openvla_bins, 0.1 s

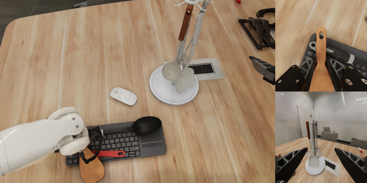R 331 -101 607, -62 -55 56, 77 -53 34, 82. L -196 181 788, -10 32 94, 89 -40 23, 26. Camera 800, 0 -55 -84

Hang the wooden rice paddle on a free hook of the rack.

128 128 128 128 128 128 255 128 126 123 127 128 128 0
